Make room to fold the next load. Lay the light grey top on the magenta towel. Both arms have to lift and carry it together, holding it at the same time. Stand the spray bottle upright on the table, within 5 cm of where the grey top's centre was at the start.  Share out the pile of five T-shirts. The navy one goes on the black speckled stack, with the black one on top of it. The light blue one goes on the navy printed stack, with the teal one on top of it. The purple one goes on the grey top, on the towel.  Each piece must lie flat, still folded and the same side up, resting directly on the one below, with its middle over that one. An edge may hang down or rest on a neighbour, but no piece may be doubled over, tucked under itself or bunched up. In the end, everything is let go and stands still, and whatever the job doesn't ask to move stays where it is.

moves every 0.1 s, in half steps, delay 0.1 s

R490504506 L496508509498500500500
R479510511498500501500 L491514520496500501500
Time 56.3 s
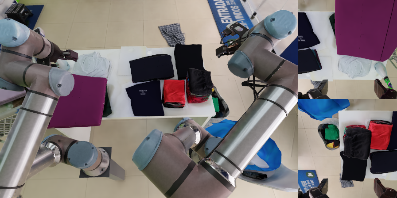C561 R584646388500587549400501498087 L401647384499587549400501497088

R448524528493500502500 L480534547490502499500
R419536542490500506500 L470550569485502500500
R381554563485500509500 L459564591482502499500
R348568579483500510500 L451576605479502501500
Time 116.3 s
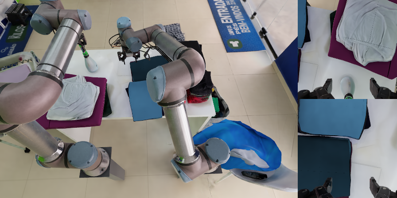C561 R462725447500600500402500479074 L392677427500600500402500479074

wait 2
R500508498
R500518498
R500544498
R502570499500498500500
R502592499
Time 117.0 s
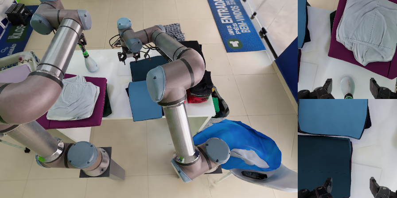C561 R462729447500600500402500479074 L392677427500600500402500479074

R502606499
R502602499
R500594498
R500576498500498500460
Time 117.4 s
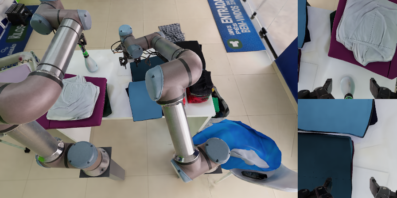C561 R463741447500600500402500478074 L392677427500600500402500479074

R500560498500498500460
R500540498500498500460
R500526498
R500514500500500500460
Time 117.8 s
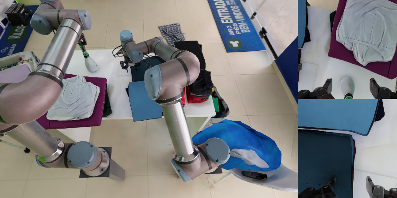C561 R463746447500600500403500477041 L392677427500600500402500479074

R500508500500500500460
R500504500500500500465
R500504500500500500465
R500504498500500500476
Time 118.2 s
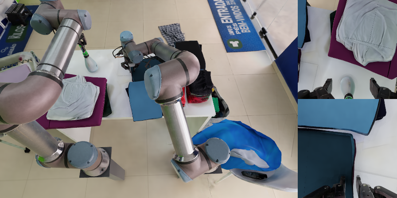C561 R463747447500600500403500477010 L392677427500600500402500479074

R500502498498500500490
R500502498498500500490
R500502498498500500490
hold
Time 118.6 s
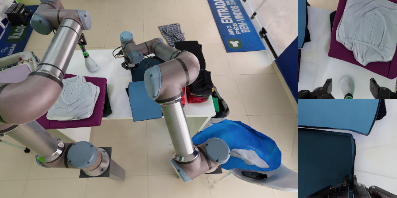C561 R463747447500600500403500477009 L392677427500600500402500479074

R500486500
R498474500
R496440499
R496408501
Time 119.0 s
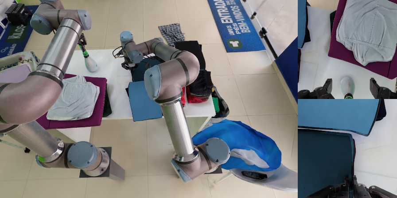C561 R463745446501600499403500477010 L392677427500600500402500479074

R503370505
R513346505
R540334512
R570328518
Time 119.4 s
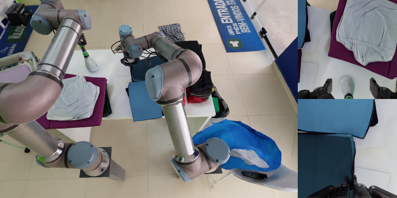C561 R464730447501600499403500477010 L392677427500600500402500479074

R603330526
R628334530
R646336535
R656336535502498500490
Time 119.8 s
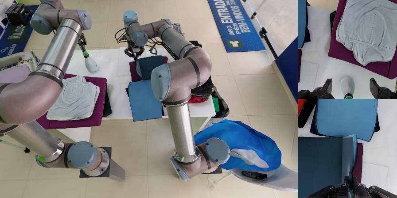C561 R478711450500600499403500477009 L392677427500600500402500479074

R658334536502496500490
R660334536502494500490
R652328534502488500490
R644324532502482500490
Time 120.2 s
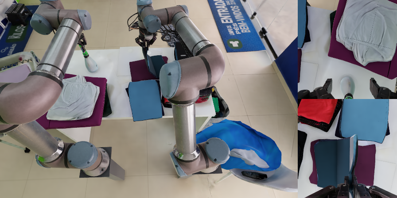C561 R497692455500600499403500475009 L392677427500600500402500479074

R621318526502470500490
R602314520502460500490
R561334503502444500490
R528352488502430500490
